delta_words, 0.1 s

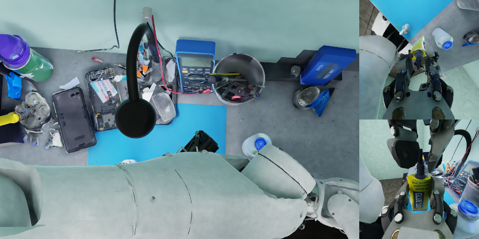R 70 721 -52, -97 -16 21, 21 1 98, 48. L 80 669 -50, -1 100 -1, 66 2 75, 31. Camera 890, -6 99 11, 100 6 0

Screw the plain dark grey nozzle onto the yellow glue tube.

R right 0 tipaway 0 close 44 L down 1 near 1 ccw 11 open 1
